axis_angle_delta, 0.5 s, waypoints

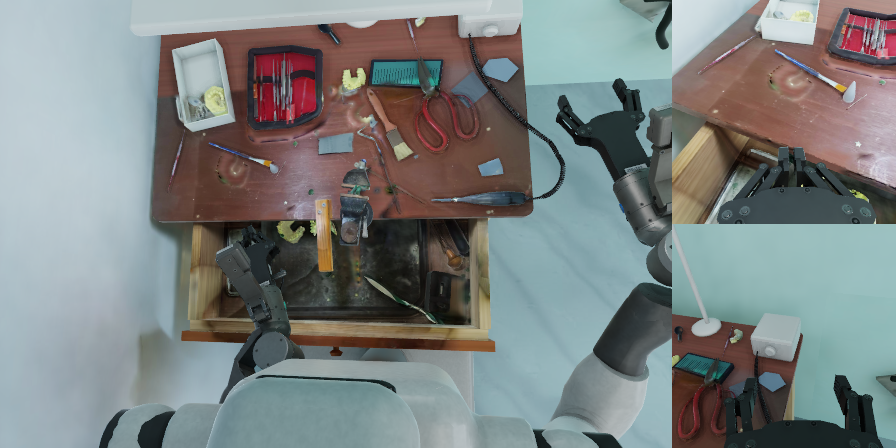R 467 -328 225, 93 26 -25, 27 -96 -1, 72. L 296 233 39, 83 37 -41, 40 -92 0, 5. Camera 170 -70 973, 15 14 -98, 2 -99 -14

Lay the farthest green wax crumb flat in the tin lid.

left position: 0.8 5.5 -12.1; rotation: -0.41 0.83 0.38 19.5; gripper: 0.3
